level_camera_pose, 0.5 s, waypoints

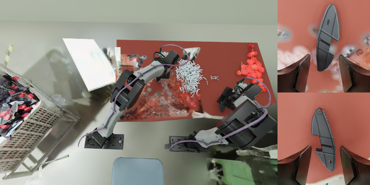R 498 836 263, 25 87 43, 85 2 -53, 55. L 122 835 447, 2 88 48, 100 2 -9, 56. Camera 854, -1 93 37, 100 1 0
R625709316525587543585502447055 L530709362502588548600502491056

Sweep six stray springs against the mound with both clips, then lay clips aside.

R620685311525588541584501446070 L528684358504587549600501491070
